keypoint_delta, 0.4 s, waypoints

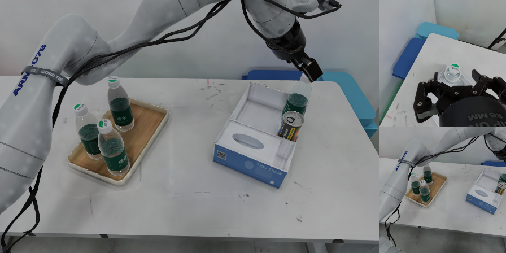R 307 424 581, 59 77 25, 40 -1 -92, 85. Camera 635, 0 75 66, 100 -1 0

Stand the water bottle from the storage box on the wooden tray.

R507501496500499500500501500
